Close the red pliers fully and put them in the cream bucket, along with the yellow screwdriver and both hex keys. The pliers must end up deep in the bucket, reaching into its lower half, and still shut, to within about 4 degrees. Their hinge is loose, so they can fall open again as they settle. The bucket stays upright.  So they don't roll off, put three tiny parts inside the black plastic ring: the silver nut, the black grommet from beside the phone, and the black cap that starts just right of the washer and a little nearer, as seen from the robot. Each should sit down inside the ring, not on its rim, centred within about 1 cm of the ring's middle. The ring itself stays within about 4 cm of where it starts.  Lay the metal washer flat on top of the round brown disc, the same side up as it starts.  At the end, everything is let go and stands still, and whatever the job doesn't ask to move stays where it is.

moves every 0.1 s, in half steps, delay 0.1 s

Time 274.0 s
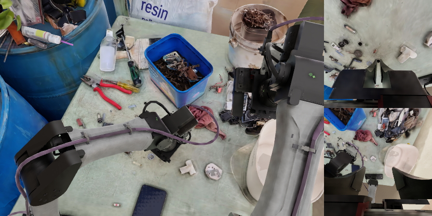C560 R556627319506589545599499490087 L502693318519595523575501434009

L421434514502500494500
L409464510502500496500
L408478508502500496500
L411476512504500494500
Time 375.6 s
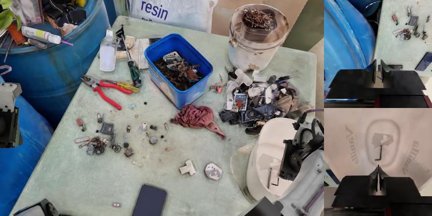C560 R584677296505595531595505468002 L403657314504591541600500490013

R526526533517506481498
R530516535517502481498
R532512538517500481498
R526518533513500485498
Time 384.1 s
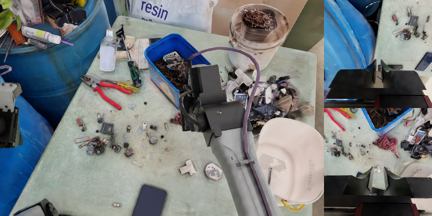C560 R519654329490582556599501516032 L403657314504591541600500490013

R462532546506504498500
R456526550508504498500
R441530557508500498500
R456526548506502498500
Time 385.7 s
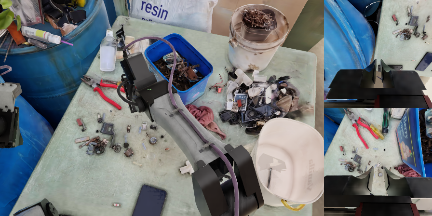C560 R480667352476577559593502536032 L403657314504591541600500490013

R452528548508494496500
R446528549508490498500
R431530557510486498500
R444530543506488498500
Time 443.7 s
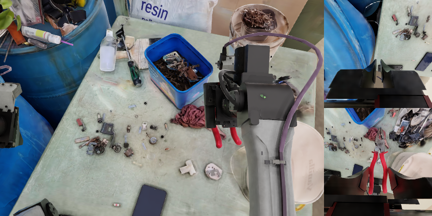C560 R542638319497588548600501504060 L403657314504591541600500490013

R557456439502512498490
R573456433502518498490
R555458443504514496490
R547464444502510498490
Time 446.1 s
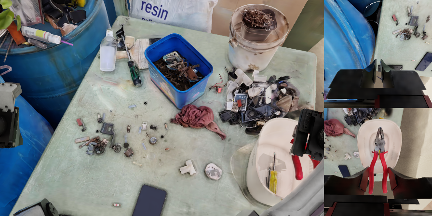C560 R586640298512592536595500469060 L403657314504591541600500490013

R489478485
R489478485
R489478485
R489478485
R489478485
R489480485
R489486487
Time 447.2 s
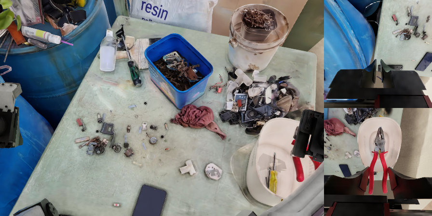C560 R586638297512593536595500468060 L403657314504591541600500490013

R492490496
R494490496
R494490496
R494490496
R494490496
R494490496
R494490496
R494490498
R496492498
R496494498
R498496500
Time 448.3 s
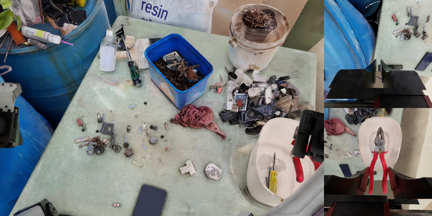C560 R585638297512592536595500468060 L403657314504591541600500490013

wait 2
R502528502494500504490
R504558504486502509490
R506574504481504511490
R512596509477504515490
R521606515477504515490
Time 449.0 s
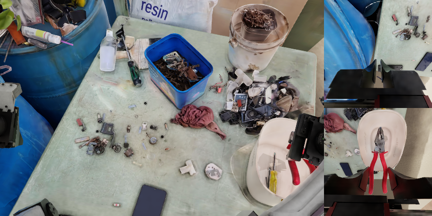C560 R584644295507595531594504467060 L403657314504591541600500490013

R521592517479504511490
R517596517484504507490
R513598515488504503490
R511596513490502504490
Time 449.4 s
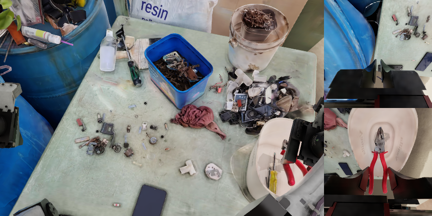C560 R585656297501597525594508467060 L403657314504591541600500490013

R511600513490502502490
R513596517492502498490
R511596515492502498490
R509580512494502498490
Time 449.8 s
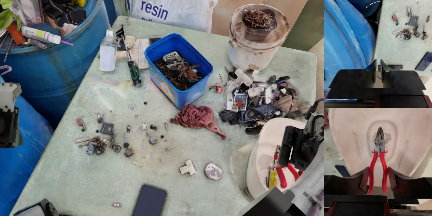C560 R586667297500597524594508467060 L403657314504591541600500490013

R510570510500502498490
R508564510506500496490
R502560506510498498490
R500548508512498499490
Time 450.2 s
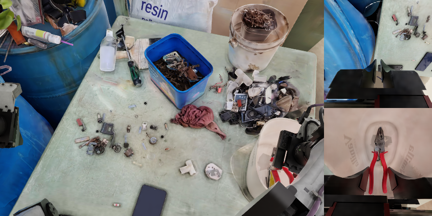C560 R586675298500597525594508467060 L403657314504591541600500490013

R502534508514498497490
R502532504514498495490
R500532500514498495490
R498534498514498495490
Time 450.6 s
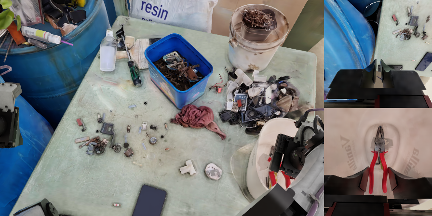C560 R586678298502595532594509468060 L403657314504591541600500490013

R500532500512498495490
R500526502506498496490
R502520502500500498490
R502516502
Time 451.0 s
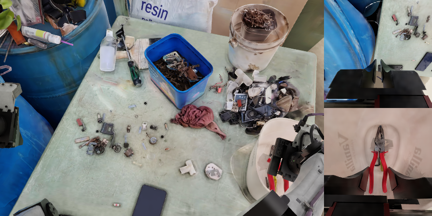C560 R586680298504593536595509469060 L403657314504591541600500490013

R500516500
R500516500
R500516500
R500516500
R500516500
R500516500
R500516500
R500514500
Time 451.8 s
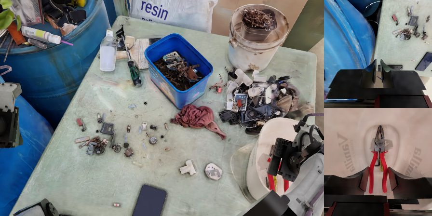C560 R586680298504593537595508469060 L403657314504591541600500490013

R500512500
R500512498
R502512498
R502512498
R500512498
R500512500
R500512500
R500512500
R502512498
R502512498498502500508
R502512498
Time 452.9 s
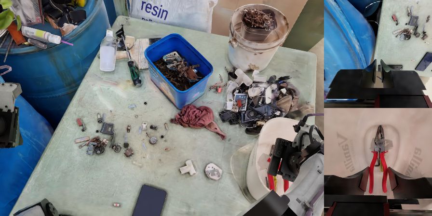C560 R586680298504593537595508469060 L403657314504591541600500490013

R500512498498502500514
R500512498
R498510496496502502496
R496510494496502504488
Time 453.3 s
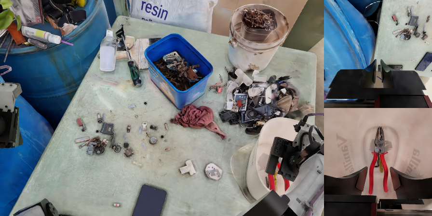C560 R587680299505592538595507469068 L403657314504591541600500490013

R494510492496502504493
R494510492494502504500
R492510494494502504500
R492510494494502504500
R494510492496502504517
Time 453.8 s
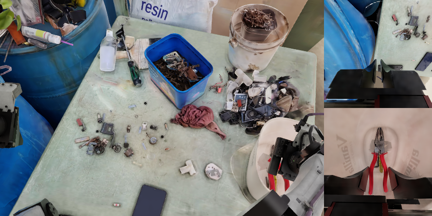C560 R587680299505592538595507469062 L403657314504591541600500490013

R494510492496502504517
R494510492494502504511
R492510492494502506500
R490510492494502506500
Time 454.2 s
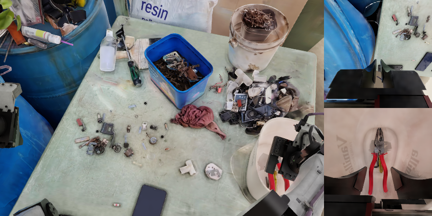C560 R587680299506592538595507469079 L403657314504591541600500490013

R492510492494502506500
R492510492494502506500
R492510492494502506500
R492510492494502506500
R492510492494502506500
R492510492494502506500
R492510492494502506500
R492508492494502504500
R492506492
R494504494
R494504494
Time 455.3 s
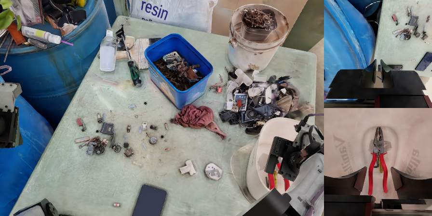C560 R587681299506593537594507467079 L403657314504591541600500490013

R494504494
R492504494
R492504494
R492504494
R492504494
R492504494
R494502496
R494502496
R496502498
R494502498
R494502498
R494502498
R496500498
R496500498
R496500498
R496500498
R496500498
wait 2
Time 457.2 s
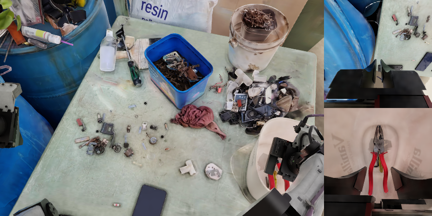C560 R587681298505593536594507467079 L403657314504591541600500490013

hold
hold
R500466500500500496500
R500432500500502492500
R504400504501504486500
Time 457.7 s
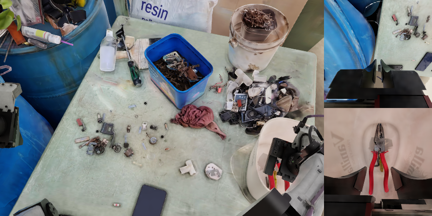C560 R586681297503594533594508467079 L403657314504591541600500490013

R510374508503506480500
R506362502507506482500
R500362496507506488500
R496362490506504494500
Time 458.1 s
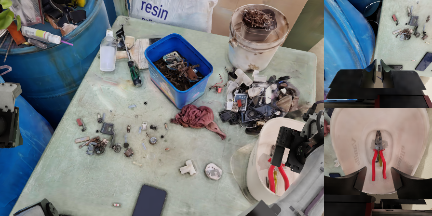C560 R588662300512592536594501466079 L403657314504591541600500490013

R492362490506504496500
R491406488
R488456489
R488494489496502508500
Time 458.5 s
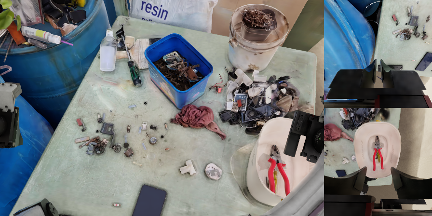C560 R587645299516591539594498466079 L403657314504591541600500490013

R496498496
R504494502
R508492504
R508490504
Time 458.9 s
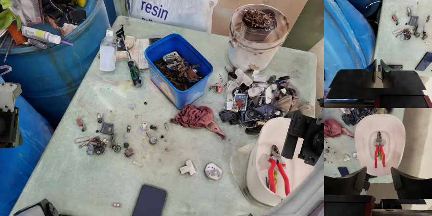C560 R586645298513592537594501466079 L403657314504591541600500490013

R510490506504502496500
R510490506506502496500
R510490506506502496500
R510490504
R508490504
R508490506
R508490506
R508490506
R508490506
R508490506
R508490506
R508490506
R508490506
R506492504
R506494504
R504496504
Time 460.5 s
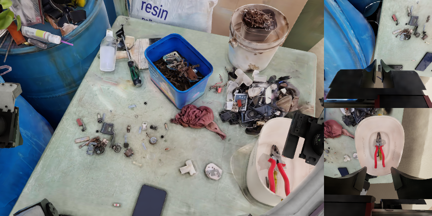C560 R586645298513592537594501465079 L403657314504591541600500490013

done
